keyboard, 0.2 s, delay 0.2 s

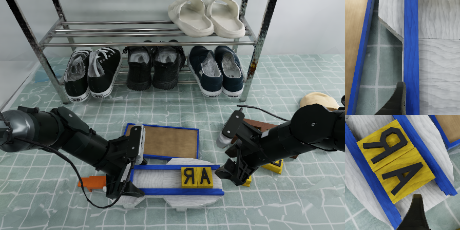R 123 438 264, -44 86 25, 53 2 85, 59. L -79 467 244, 56 83 1, -1 2 -100, 74. Camera 527, 0 72 69, 100 0 0

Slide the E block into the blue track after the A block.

R> d12 f3 w2 e8 L> x23
